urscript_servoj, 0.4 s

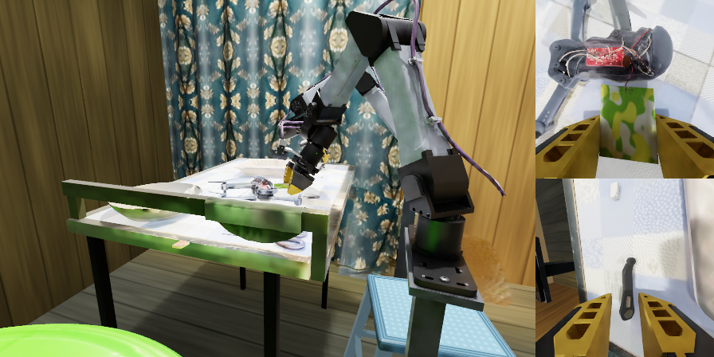R joints 0 130 98 -84 -12 -95, 328 -278 31, -41 21 -88, 91 9 -41, 29. L joints -49 118 76 -41 -34 -77, 329 74 19, 48 29 -83, 51 -86 0, 56. Camera 77 784 227, 40 -89 -24, -91 -41 0
servoj([-0.0072, 2.2645, 1.7161, -1.4653, -0.2136, -1.6654]) # right
rq_move(177) # right
servoj([-0.8522, 2.0618, 1.3330, -0.7132, -0.5873, -1.3433]) # left
rq_move(103) # left

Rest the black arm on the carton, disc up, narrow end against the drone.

servoj([-0.0100, 2.2726, 1.7257, -1.4811, -0.1954, -1.6690]) # right
rq_move(179) # right
servoj([-0.8476, 2.0541, 1.3086, -0.7047, -0.6217, -1.3438]) # left
rq_move(131) # left
